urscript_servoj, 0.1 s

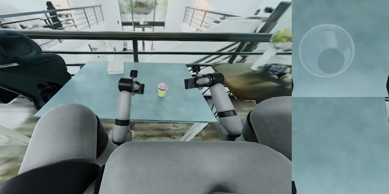R joints -5 27 4 -124 33 73 17, 591 -283 137, 73 -13 -67, 1 -98 20, 89. L joints 6 -1 -11 -135 -9 85 -5, 557 125 112, 70 -10 -71, -13 -99 0, 90. Torso joints 586. Base. Camera 65 57 554, 68 -1 -73, 0 -100 1
servoj([-0.0930, 0.4793, 0.0653, -2.1585, 0.5763, 1.2716, 0.3035]) # right
rq_move(2) # right
servoj([0.1098, -0.0094, -0.1872, -2.3535, -0.1573, 1.4773, -0.0926]) # left
rq_move(1) # left
set_torso([0.586])
set_base([0.000, 0.000, 0.0000])

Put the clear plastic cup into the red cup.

servoj([0.1164, -0.0013, -0.1736, -2.3601, -0.1533, 1.4732, -0.1014]) # left
rq_move(0) # left
set_base([0.000, 0.000, 0.0006])
